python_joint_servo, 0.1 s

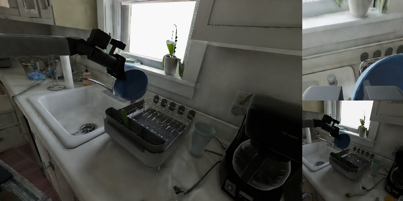R joints -21 111 114 -29 2 5, 517 -207 253, 82 -37 -43, -44 -90 -7, 4. Camera -20 -570 448, 85 31 -43, 40 -91 13
arm.servo_j([-0.375, 1.938, 1.994, -0.503, 0.040, 0.095])
arm.gripper.move(0.004)

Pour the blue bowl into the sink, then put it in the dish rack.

arm.servo_j([-0.436, 2.059, 2.161, -0.654, 0.014, 0.052])
arm.gripper.move(0.000)
